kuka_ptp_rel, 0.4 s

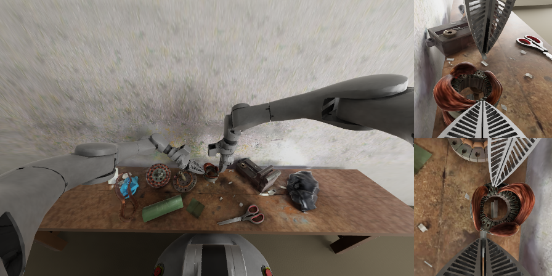R joints 51 -30 -114 -103 46 -55 38, 518 -53 102, 13 9 -99, 99 9 14, 4. L joints -18 34 100 -41 -53 -23 -73, 537 58 65, -12 -78 -61, -99 15 0, 0. Base. Camera 41 26 638, 84 1 -54, 1 -100 0

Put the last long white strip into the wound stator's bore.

R: PTP_REL {A1 -0.59, A2 2.36, A3 0.36, A4 2.74, A5 0.37, A6 -0.20, A7 0.46}
R: GRIP(1.5)
